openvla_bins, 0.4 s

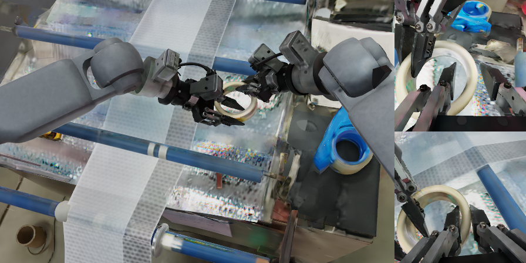R 103 -106 811, -50 -2 86, 52 -80 29, 17. L 98 -35 779, 84 28 46, -8 91 -41, 35. Camera 822, -13 -41 -90

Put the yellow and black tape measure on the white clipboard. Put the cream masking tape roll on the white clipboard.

128 128 128 128 128 128 0 99 122 102 128 128 124 104
